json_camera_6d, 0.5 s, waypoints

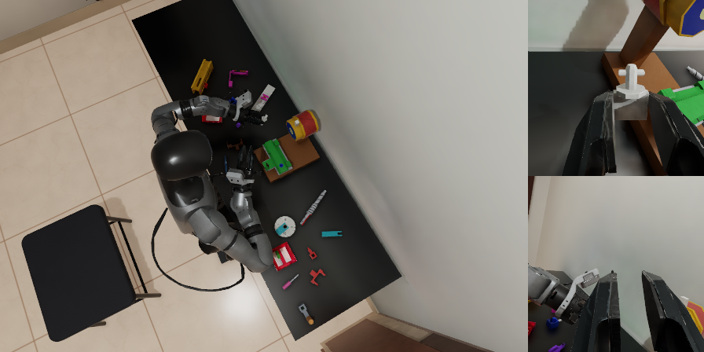R -53 -85 1061, 11 -99 -9, 94 14 -32, 18. L -8 -210 1253, 93 20 30, 3 78 -62, 26. Camera 1257, 0 -28 -96
{"right": {"position": [-0.053, -0.085, 1.061], "rotation": [-0.328, 0.046, -0.943, 0.938, 0.136, -0.320], "gripper": 0.018}, "left": {"position": [-0.008, -0.210, 1.253], "rotation": [0.363, -0.586, -0.724, 0.030, 0.784, -0.620], "gripper": 0.026}}

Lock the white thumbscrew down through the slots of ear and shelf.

{"right": {"position": [-0.052, -0.081, 1.092], "rotation": [-0.342, 0.026, -0.939, 0.932, 0.140, -0.336], "gripper": 0.018}, "left": {"position": [-0.014, -0.202, 1.239], "rotation": [0.301, -0.675, -0.674, 0.011, 0.709, -0.705], "gripper": 0.000}}
